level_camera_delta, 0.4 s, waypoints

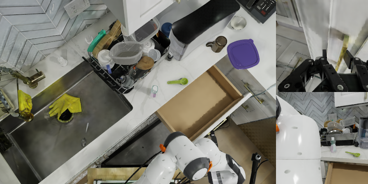R 442 1558 80, -2 35 94, -22 -92 34, 41. Camera 1642, 0 98 21, 100 0 0

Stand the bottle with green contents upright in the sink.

R493415468501528497499
